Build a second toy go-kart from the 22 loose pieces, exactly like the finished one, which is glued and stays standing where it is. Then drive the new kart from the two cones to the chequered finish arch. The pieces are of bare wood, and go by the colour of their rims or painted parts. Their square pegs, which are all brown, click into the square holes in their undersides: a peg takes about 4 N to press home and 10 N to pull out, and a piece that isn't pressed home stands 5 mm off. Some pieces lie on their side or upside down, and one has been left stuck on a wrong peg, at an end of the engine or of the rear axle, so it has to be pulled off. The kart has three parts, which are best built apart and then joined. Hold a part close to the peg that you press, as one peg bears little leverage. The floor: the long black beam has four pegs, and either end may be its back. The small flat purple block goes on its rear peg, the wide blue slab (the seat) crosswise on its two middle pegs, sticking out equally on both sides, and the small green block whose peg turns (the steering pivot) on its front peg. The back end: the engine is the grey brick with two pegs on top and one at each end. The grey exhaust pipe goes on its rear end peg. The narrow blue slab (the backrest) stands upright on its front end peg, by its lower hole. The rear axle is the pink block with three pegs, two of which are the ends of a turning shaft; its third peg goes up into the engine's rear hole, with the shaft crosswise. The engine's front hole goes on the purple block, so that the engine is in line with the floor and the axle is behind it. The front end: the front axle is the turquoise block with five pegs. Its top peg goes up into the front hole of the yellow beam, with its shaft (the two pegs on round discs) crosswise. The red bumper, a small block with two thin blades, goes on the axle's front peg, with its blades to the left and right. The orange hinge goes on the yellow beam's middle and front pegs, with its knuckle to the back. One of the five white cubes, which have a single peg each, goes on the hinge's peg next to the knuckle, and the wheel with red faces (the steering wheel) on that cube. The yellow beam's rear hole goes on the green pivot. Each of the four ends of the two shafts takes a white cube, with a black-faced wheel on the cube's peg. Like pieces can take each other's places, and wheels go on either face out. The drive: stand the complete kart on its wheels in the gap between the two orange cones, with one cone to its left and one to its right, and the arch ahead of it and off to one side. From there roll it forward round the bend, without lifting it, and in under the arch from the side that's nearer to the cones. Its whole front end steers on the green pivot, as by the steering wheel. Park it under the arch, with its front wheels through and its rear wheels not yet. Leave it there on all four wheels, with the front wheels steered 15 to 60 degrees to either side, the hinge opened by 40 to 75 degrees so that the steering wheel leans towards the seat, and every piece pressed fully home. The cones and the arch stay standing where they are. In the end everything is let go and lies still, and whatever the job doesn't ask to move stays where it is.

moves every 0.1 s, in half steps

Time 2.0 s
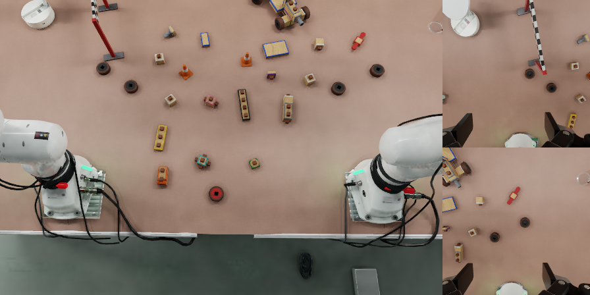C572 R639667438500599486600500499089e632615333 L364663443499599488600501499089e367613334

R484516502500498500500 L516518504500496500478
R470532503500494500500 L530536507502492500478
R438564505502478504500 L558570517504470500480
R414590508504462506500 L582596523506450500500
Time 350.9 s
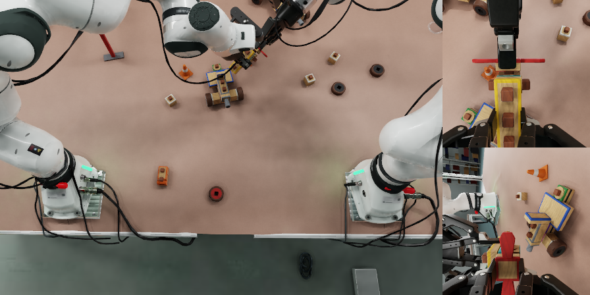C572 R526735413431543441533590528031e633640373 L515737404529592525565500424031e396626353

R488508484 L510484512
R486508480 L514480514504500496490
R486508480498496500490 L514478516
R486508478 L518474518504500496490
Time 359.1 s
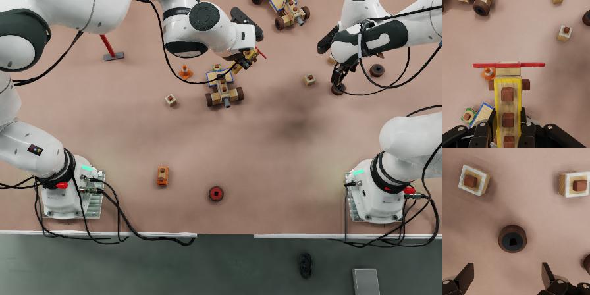C572 R611765400519597482570500572087e624616333 L515737403530592525566500424031e396626353

R494504514
R494502510
R494500506
R496498502
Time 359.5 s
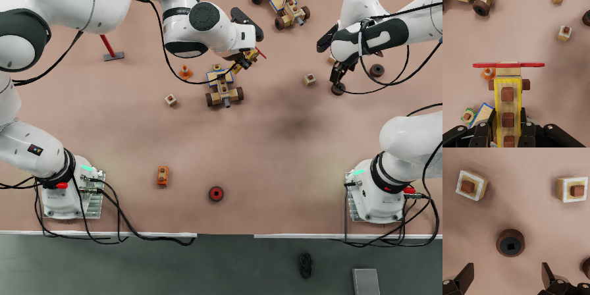C572 R610765401518597482570500571087e625616335 L515737403530592525566500424031e396626353

hold
hold
R502498496
R502498496
R502498498
R502498498
R502498498
R502498498
R504498498
R504498498
R502498498
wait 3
R500512500500490500500
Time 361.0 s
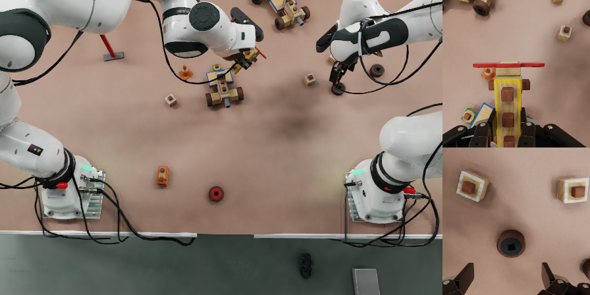C572 R610765401519597482570500572087e625616335 L515737404529592525565500424031e396626353

R500526502500480500500
R496540500500472500500
R488554500498468504500
R488564496498476506500
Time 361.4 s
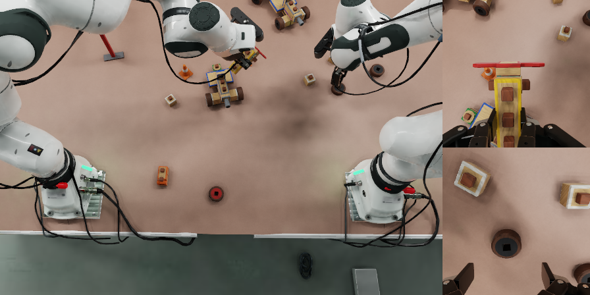C572 R611768402524596486559497581087e626617338 L515737404529592525565500424031e396626353

R490566494498486508500
R492556496498496508500
R492548496498500508500
R492542496498500508500
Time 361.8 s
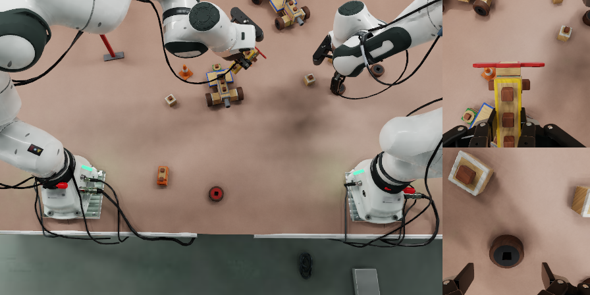C572 R612775401524596485556499583087e628619344 L515737404529592525565500424031e396626353

R492536498500500506500
R490530500
R488528500
R488526500500500506500
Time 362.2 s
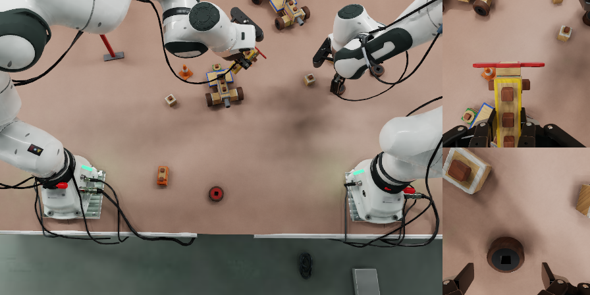C572 R613778400524596485556499583087e630620347 L515737404529592525565500424031e396626353

R488524500500500506500
R488524500500500506500
R488522500500502506500
R486520500500502506500
